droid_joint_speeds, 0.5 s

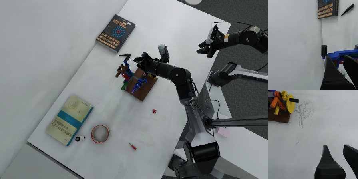R joints -16 45 -39 18 55 -27, 211 -304 202, 57 7 -82, 10 -99 -1, 33. L joints -47 111 -108 46 50 31, 446 -22 294, 85 -10 -52, -51 10 -86, 29. Camera 321 237 876, 13 -22 -97, -87 -49 0

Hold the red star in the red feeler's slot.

[0.00, 0.00, 0.00, 0.00, 0.00, 0.00, 0.65, 0.13, -0.12, 0.49, -0.62, 0.13, 0.97, 0.53]
